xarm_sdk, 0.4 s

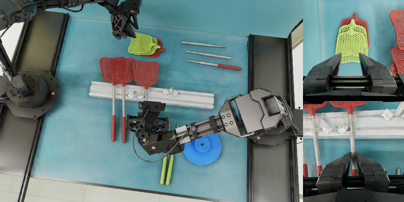R -31 7 34, 68 15 -72, 8 -99 -13, 8. L 290 86 90, -5 -56 -83, -100 7 2, 35. Camera -239 -27 897, 29 2 -96, 11 -99 1
right.set_servo_cartesian([-31.2, 6.6, 34.4, -169.6, -42.8, -2.8])
right.set_gripper_position(112)
left.set_servo_cartesian([289.9, 86.3, 89.7, 178.6, -33.9, -92.9])
left.set_gripper_position(478)

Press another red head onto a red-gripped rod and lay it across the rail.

right.set_servo_cartesian([-29.1, 0.8, 30.8, -170.9, -44.0, -1.4])
right.set_gripper_position(0)
left.set_gripper_position(489)
